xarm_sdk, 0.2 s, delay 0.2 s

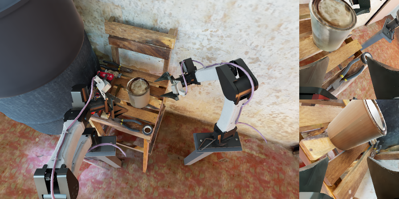R 275 -31 69, -26 94 -23, 63 35 70, 87. L 161 161 123, 38 -88 -29, -77 -47 42, 87. Camera -196 39 868, 45 -2 -89, -4 -100 0
right.set_servo_cartesian([275.0, -30.7, 68.8, 108.6, -42.8, -177.6])
right.set_gripper_position(850)
left.set_servo_cartesian([160.6, 160.9, 123.2, 124.4, -59.5, -7.0])
left.set_gripper_position(850)

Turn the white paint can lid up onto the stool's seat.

finish()
